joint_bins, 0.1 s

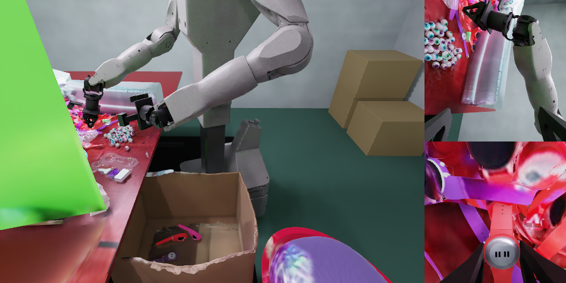R joints -24 -6 39 54 -63 -41 -43, 633 -48 41, 32 -3 -95, -8 -100 0, 33. L joints -19 52 -18 -96 103 38 28, 392 234 218, 42 -88 -22, 6 -21 98, 83. Torso joints -116. Base. Camera 359 1115 633, -25 -79 -56, -95 31 0

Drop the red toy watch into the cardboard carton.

133 124 128 139 128 124 127 75 133 127 123 131 136 127 125 218 128 128 128 128
